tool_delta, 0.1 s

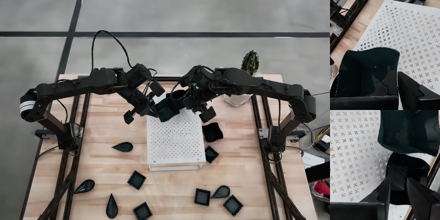R 81 790 405, -51 85 12, -51 -41 76, 17. L -34 789 353, 64 71 -29, -72 41 -56, 0. Camera 1040, 0 90 43, 100 0 0

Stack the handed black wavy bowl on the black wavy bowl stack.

R503501488503514491501 L498487501502497494499
